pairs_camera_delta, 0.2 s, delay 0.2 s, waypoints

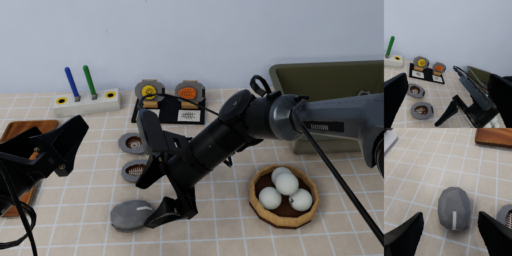R -74 123 538, -70 64 33, -29 -67 68, 73. L -182 4 420, 39 -61 69, 80 -14 -58, 96. Camera 525, -2 -70 -71

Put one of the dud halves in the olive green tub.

R: position x=-5 y=-2 z=+3 rotation rx=+1.3 ry=+0.1 rz=+0.7 grip=+1 | L: position x=-2 y=+3 z=+0 rotation rx=-0.3 ry=-0.3 rz=-0.3 grip=+1
